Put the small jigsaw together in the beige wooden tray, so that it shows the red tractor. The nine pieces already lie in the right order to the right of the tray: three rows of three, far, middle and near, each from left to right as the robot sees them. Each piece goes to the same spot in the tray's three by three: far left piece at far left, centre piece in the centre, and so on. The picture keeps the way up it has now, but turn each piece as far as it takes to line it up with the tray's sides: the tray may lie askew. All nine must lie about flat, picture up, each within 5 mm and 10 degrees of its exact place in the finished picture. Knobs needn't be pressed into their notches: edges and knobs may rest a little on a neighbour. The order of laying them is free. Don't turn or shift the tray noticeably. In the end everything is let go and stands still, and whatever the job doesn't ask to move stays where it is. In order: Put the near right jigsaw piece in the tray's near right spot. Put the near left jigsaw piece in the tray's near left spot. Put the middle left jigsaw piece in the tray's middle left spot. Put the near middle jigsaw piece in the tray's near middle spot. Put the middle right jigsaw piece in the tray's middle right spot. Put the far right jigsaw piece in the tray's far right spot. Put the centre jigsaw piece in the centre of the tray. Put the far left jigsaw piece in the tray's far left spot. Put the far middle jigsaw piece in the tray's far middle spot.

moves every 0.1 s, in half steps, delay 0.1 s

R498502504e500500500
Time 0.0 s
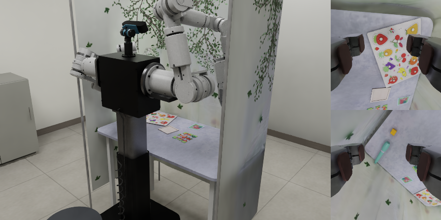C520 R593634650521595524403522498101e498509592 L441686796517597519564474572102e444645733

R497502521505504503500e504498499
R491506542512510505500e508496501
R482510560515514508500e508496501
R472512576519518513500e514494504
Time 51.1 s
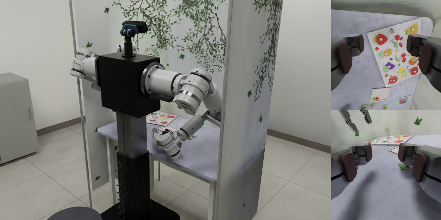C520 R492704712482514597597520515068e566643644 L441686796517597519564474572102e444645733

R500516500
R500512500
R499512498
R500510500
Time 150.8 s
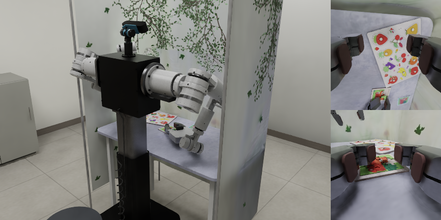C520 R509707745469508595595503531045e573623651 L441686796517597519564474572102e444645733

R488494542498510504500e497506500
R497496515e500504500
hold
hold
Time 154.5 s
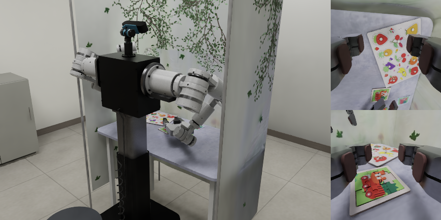C520 R509699750475509597597503524069e578621649 L441686796517597519564474572102e444645733

R560528447497514505500e483520501
R579536426495518504500e479524502
R594528416497520503500e474526501
R595518411500520500500e474528501
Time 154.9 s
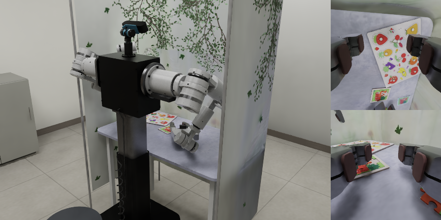C520 R525705738487510599599507512069e575624649 L441686796517597519564474572102e444645733

R588504418502516499500e476526499
R568498435502512499500e482518500
R541494462502506496500e487512500
R514498486e494504500
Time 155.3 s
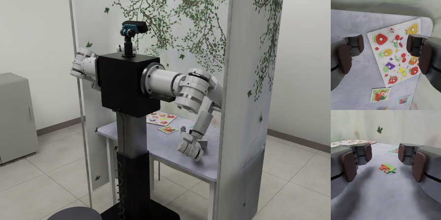C520 R541705724498509600600506501069e571628649 L441686796517597519564474572102e444645733

hold
hold
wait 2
R498508501e502508496
R500526500500500497500e507522486
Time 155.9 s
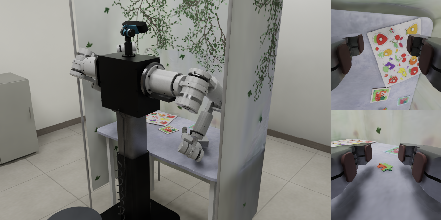C520 R543705722499509600600505501069e571629649 L441686796517597519564474572102e444645733

R499530498e507524484
R502516499e504512492
hold
hold
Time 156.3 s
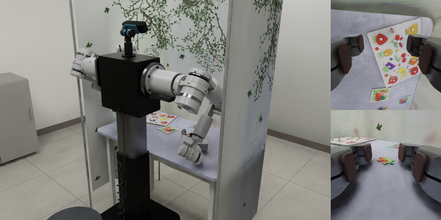C520 R542709722499509600600504501069e571632647 L441686796517597519564474572102e444645733

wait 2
R500504500e502500499
R501510502499498498500e505504496
R501512502499496498500e506504495
R503506500e502504496
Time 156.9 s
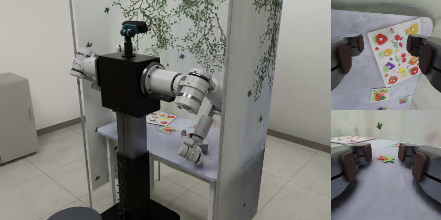C520 R542711722498509600600504502069e572633647 L441686796517597519564474572102e444645733

hold
hold
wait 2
R500502500500500500495
R500502500500500500495
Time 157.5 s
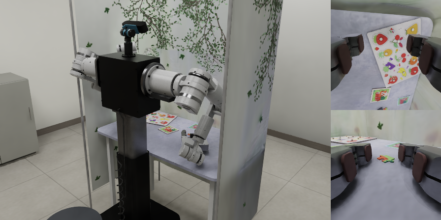C520 R542711723497509600600503503065e572633647 L441686796517597519564474572102e444645733

hold
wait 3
R500500500500500500494
R500500500500500500494
hold
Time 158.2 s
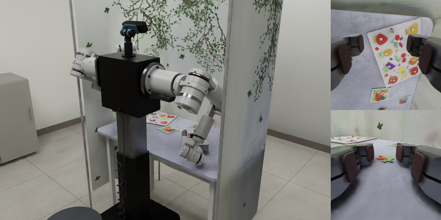C520 R542711723497509600600503503056e572633647 L441686796517597519564474572102e444645733

hold
hold
R500500500500500500495
R500500500500500500495
hold
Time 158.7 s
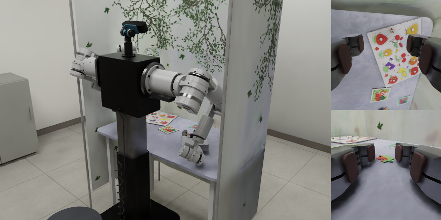C520 R542711723497509600600503503052e572633647 L441686796517597519564474572102e444645733

hold
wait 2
R500500500500500500493
R500500500500500500493
hold
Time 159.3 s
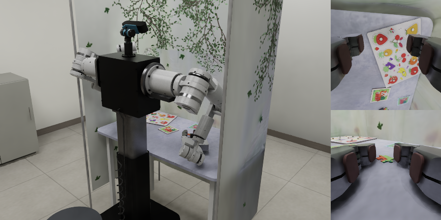C520 R542711723497509600600504503045e572633647 L441686796517597519564474572102e444645733

hold
hold
hold
hold
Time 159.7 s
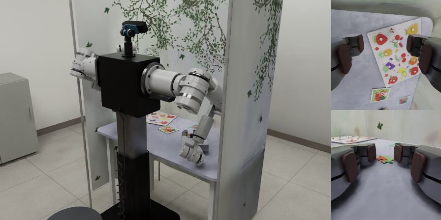C520 R542711723497509600600504503045e572633647 L441686796517597519564474572102e444645733

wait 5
R500500500500500500513
R500500500500500500513
R500500500500500500505
hold
hold
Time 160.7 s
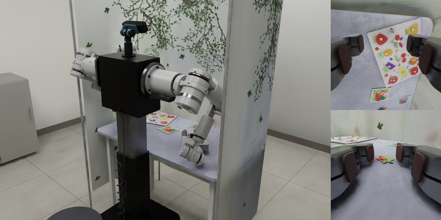C520 R542711723497509600600503503058e572633647 L441686796517597519564474572102e444645733

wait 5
R502496499500504500500e496504501
R502488493500510500500e490506503
R501486492500512500500e487508503
R497494497e493504501
hold
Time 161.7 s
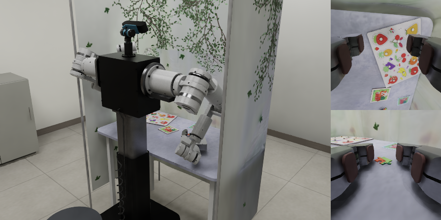C520 R543709721503509600600503497058e571634647 L441686796517597519564474572102e444645733

hold
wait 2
R500504500500502500500e502508496
R501512502500508500500e498520488
R503514500500510500500e497524487
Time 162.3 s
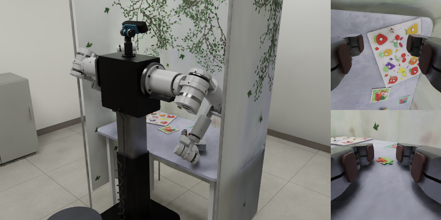C520 R543710722505509599600503495058e570635647 L441686796517597519564474572102e444645733

R502506499e499514493
hold
hold
hold
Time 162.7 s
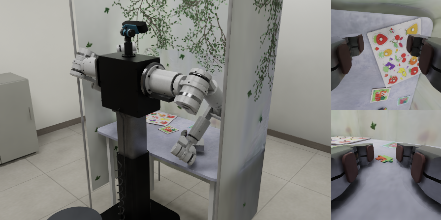C520 R543711722508509599600503492058e570637645 L441686796517597519564474572102e444645733

hold
R497500500500496500500e501498502
R496500498500490500500e505490503
R497500500500490500500e505488503
Re501494502
hold
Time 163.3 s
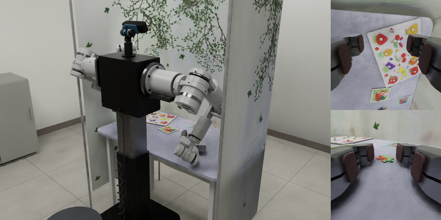C520 R542711722504509600600503496058e571635646 L441686796517597519564474572102e444645733

hold
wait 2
R499500498500500500494
R499500498500500500494
hold
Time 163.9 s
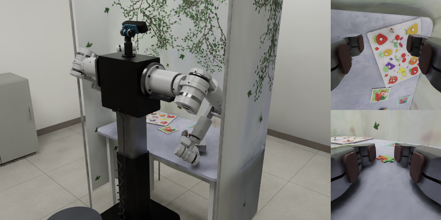C520 R543711722503509600600503496051e571635646 L441686796517597519564474572102e444645733

hold
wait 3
R500500500500500500492
R500500500500500500492
R500500500500500500506
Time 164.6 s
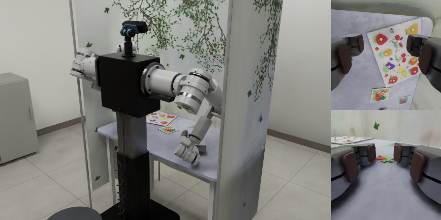C520 R542711722503509600600503497045e571635646 L441686796517597519564474572102e444645733

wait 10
Re502500499
R500502500e502502499
Re500502500
Re500502500
hold
hold
hold
hold
R497484505e505488503
R488450510e513464515
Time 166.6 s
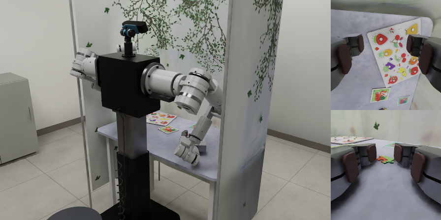C520 R542711722503509600600503497044e571635646 L441686796517597519564474572102e444645733

R488442510e513458515
R494470505e506478508
R498494501
hold
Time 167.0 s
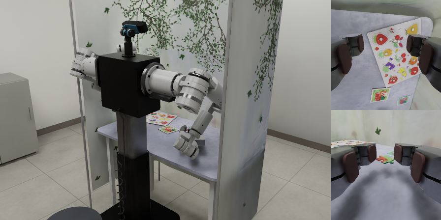C520 R540703723503509600600503497045e573629648 L441686796517597519564474572102e444645733

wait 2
R483504511e499506498
R440514540500498503500e493520495
R396520572500498506500e485536492
R380516594e478548487
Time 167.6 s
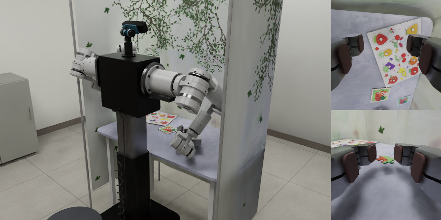C520 R532705729502510599600504498045e572632647 L441686796517597519564474572102e444645733

R394508600501502504500e479552484
R423500589e481546484
R458498556e485530489
R487500522e493514495
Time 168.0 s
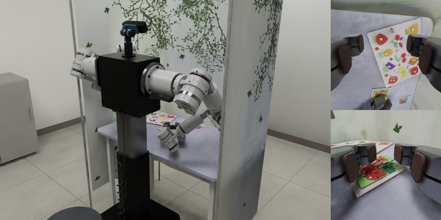C520 R513707747502509600600505498045e569640645 L441686796517597519564474572102e444645733

R498500504
hold
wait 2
R500504500500500497500e499508496
R503512500e504518486
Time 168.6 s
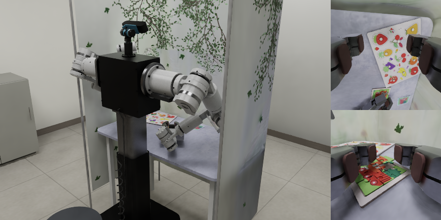C520 R511706749502509600600506497045e568642644 L441686796517597519564474572102e444645733

R503512500500500497500e504518483
R504508499e502510490
hold
hold
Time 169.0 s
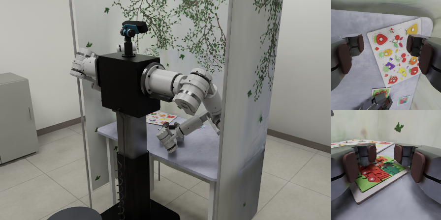C520 R511708749502509600600504497045e569644642 L441686796517597519564474572102e444645733

hold
hold
R497500500500500500515
R500500500500500500515
R500496500
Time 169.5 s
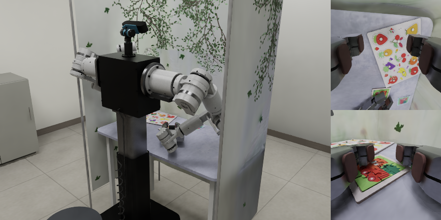C520 R511708749502509600600504497057e569644642 L441686796517597519564474572102e444645733

R500494500
R502488490500500500511
R506480482500500500510
R504488486
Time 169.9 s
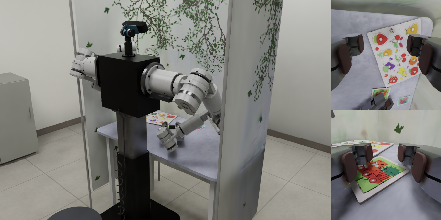C520 R511706748502509600600504497067e570643642 L441686796517597519564474572102e444645733

R502498496
hold
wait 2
R499500493e497500503
R495502473502496499500e495498504
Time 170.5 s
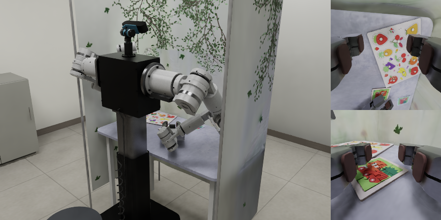C520 R512705747502509600600504497069e571643642 L441686796517597519564474572102e444645733

R490506445502492499500e494492508
R494508421500490500500e492490509
R501508402501486502500e492486512
R513508395500484500500e491486511
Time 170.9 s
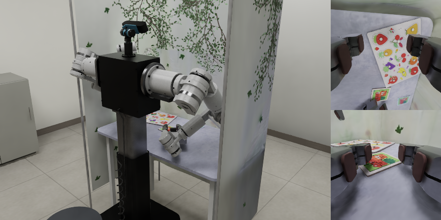C520 R512706733497508600600504503069e570641643 L441686796517597519564474572102e444645733

R526506394499484498500e493486511
R539498401499486498500e494486508
R544494413499488498500e495488507
R544490428499488498500e497490505
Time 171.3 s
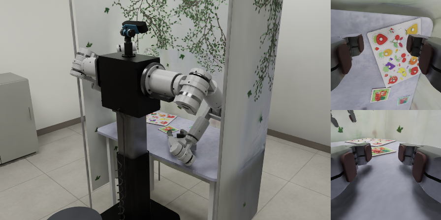C520 R517707714488508599599504512069e568638645 L441686796517597519564474572102e444645733

R538490446497492497500e498490504
R524492469e498494504
R508498488e498498501
hold
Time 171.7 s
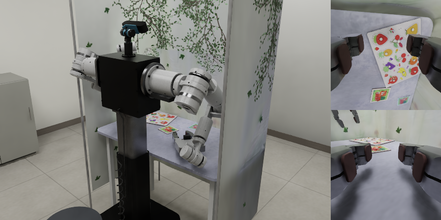C520 R525704702482509598598503517069e568637646 L441686796517597519564474572102e444645733

hold
hold
hold
hold
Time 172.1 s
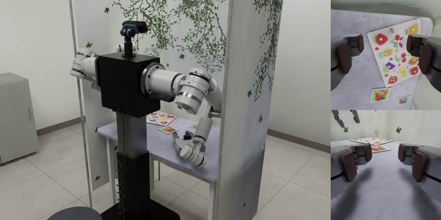C520 R525704702482509598598503517069e568637646 L441686796517597519564474572102e444645733

hold
hold
hold
hold
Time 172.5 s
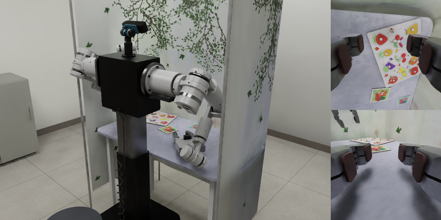C520 R525704702482509598598503517069e568637646 L441686796517597519564474572102e444645733

hold
hold
hold
hold
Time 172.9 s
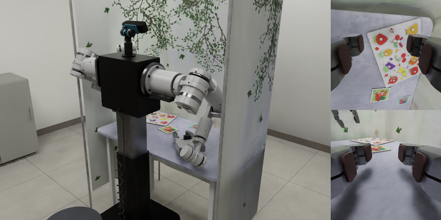C520 R525704702482509598598503517069e568637646 L441686796517597519564474572102e444645733

done
